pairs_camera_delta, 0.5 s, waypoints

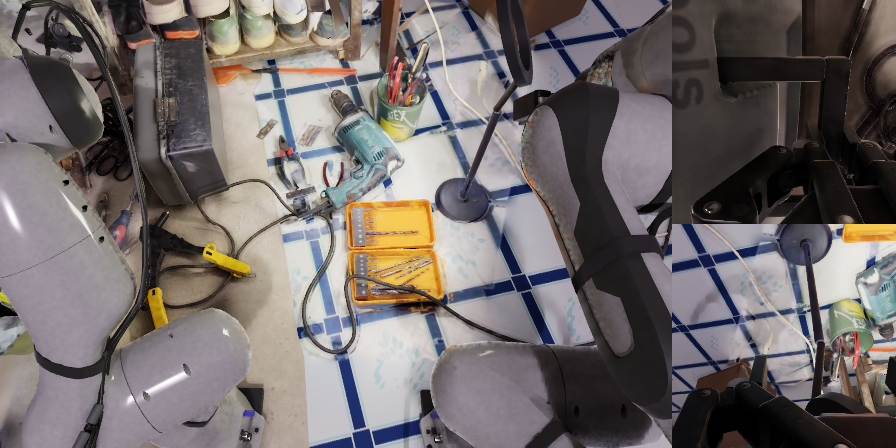R 303 -146 655, 1 -3 100, -100 0 1, 89. L -486 -202 1075, 51 33 80, -84 41 36, 19. Camera 919, -1 -49 -87

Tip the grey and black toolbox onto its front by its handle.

L: position x=+2 y=+1 z=-1 rotation rx=+0.0 ry=-0.4 rz=-0.1 grip=+14
